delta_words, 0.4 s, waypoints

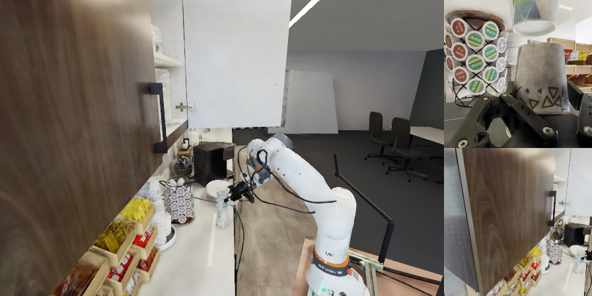R 5 686 1180, -89 33 -30, 32 -1 -95, 75. Camera 879, 0 29 96, 100 0 0

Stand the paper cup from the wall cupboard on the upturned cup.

R left 4 down 4 away 6 tipaway 1 cw 1
